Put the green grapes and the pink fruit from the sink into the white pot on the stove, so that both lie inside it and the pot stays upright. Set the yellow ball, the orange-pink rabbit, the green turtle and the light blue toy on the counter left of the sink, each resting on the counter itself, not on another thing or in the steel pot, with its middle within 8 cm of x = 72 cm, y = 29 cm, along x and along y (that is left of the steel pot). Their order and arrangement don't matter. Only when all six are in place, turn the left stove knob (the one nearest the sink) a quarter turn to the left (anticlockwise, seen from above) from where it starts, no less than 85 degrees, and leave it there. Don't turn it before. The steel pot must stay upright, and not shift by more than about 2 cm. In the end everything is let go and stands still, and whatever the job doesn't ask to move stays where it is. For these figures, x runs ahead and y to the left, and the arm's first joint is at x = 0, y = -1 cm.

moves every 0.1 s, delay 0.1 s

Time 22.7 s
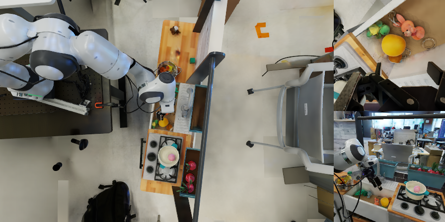C588 R498768253498588453564537568079e413632305

R492514496500502503500
R493512496500501503500
R493510498501501503500
R494508498501501503500
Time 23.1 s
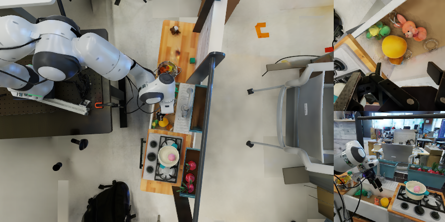C588 R497770252498588452564538567079e413634305

R494506499501501503500
R493505499501501503500
R493505500501501503500
R492506500501501503500
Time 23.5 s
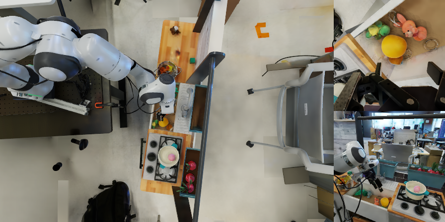C588 R497770252498588452564538567079e413635304

R493505500501501503500
R495504501
R498503502
R500501502
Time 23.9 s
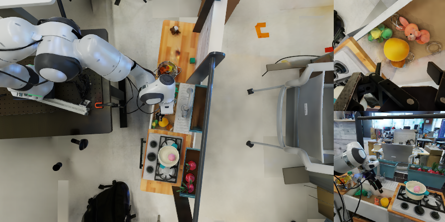C588 R496771251496588453564539566078e413635304

hold
hold
hold
hold
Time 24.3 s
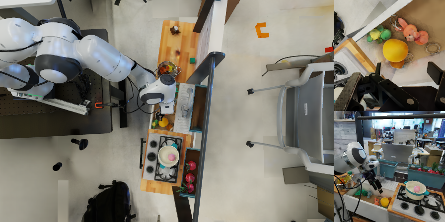C588 R496772252495588453564539566078e413635303

hold
R496510492
R494521484500499501500
R494532479
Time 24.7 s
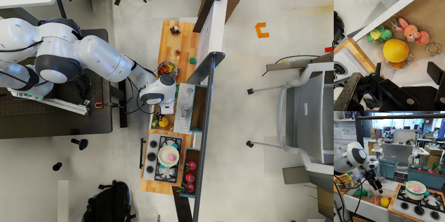C588 R495772251495588453564539566078e414636303

R497538477
R501531483
R505528487
R508524490500498498500
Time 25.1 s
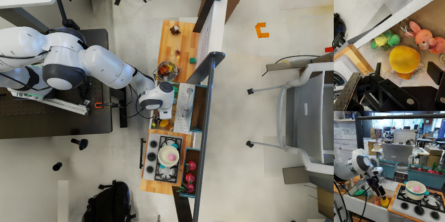C588 R492781245492588453563541566078e414643299

R508522492500498498500
R507520492500498498500
R506517493
R506514494
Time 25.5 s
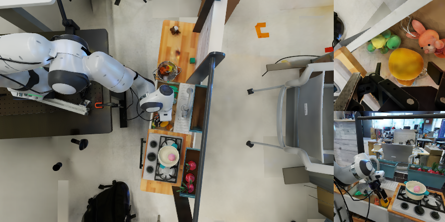C588 R492787242492588453563541566078e414649296

R506512495
R505511496
R504511496
R504511497
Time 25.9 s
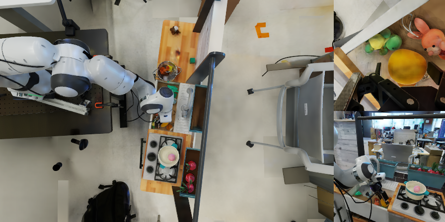C588 R492790240493588453562541567078e413653294

R504509498
R503506499
R503504500
R503502501
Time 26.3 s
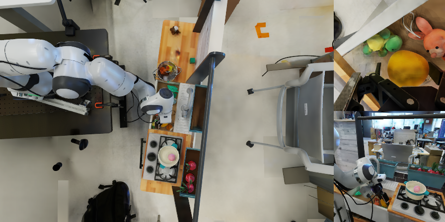C588 R492793239493588453562541567078e413656293

R503501502
R502501502
R502501501
hold
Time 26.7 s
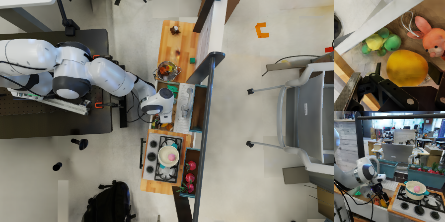C588 R493793239494588453562540567078e413656293

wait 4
R501500500500500499460
R501500500500500499460
R500500500500500499460
R499500500500500500460
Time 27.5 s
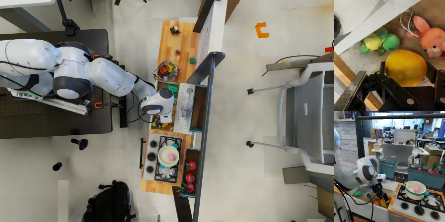C588 R493793240494588453562540567062e413656293

R499500499500500500460
R498500499500500500460
R498500499500500500460
hold
